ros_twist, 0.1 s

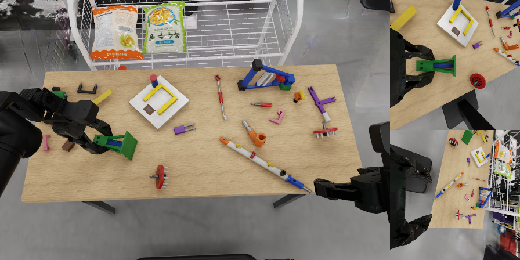R 307 -314 194, 42 8 -91, 19 -98 0, 94. L 465 259 24, -10 -43 -90, -97 25 -1, 31. Camera 157 10 846, 38 -2 -92, -3 -100 0

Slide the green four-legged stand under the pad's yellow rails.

right_twist: {linear: {x: 0.000, y: 0.000, z: 0.000}, angular: {x: 0.00, y: 0.00, z: 0.00}}
right_gripper: {position: 0.094}
left_twist: {linear: {x: -0.006, y: -0.003, z: 0.000}, angular: {x: 0.04, y: -0.01, z: 0.01}}
left_gripper: {position: 0.000}
